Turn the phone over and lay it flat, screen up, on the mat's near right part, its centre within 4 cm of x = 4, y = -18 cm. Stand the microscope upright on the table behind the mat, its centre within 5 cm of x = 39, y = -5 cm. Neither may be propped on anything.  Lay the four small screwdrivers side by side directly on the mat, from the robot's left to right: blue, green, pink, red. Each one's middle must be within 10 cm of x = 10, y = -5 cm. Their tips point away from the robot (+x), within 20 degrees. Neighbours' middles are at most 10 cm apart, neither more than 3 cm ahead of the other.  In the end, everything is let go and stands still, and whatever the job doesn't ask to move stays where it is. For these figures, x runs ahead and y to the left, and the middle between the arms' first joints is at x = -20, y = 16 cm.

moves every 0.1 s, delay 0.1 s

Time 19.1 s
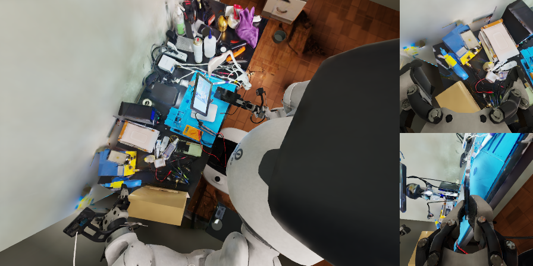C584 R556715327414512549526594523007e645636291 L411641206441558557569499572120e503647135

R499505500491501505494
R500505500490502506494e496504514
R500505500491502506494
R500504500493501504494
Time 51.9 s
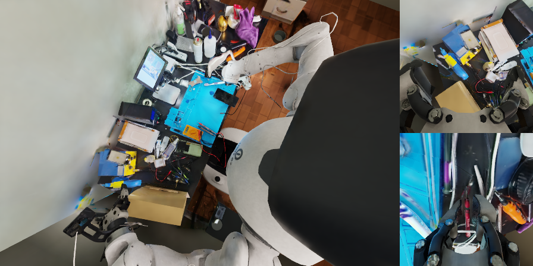C584 R536725381488584553514449585016e607624350 L411641206441558557569499572120e503647135

hold
hold
hold
R499500499500500500484
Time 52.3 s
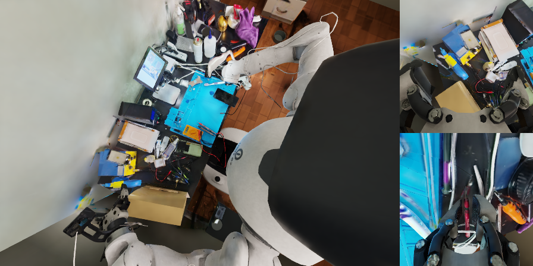C584 R536725381488584553514449585016e607624350 L411641206441558557569499572120e503647135

R499500500500500500484
R499500500500500500493
R500500500500500500494
R500500500500500500494
hold
R498497500502500504494
R496493501504500508494
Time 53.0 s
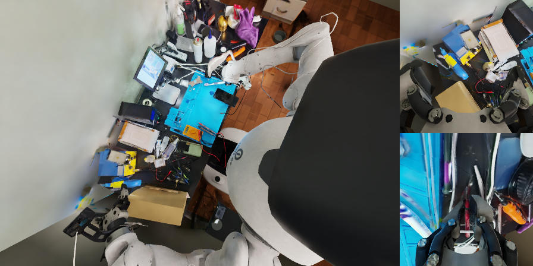C584 R536724381487584553515449585007e607624350 L411641206441558557569499572120e503647135

R494494502504499507494
R492496504503499504494
R491497504503500503494
R491496504503500502494
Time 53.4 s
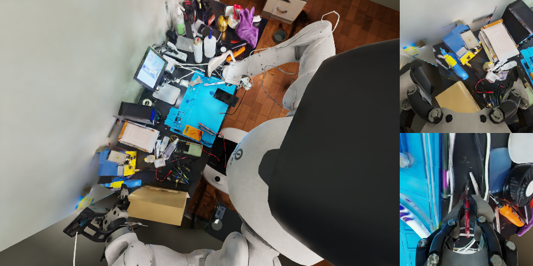C584 R533723382480580557518446582007e608623350 L411641206441558557569499572120e503647135

R491496503502500502494
R492497503502500502494
R493495501
R494493499
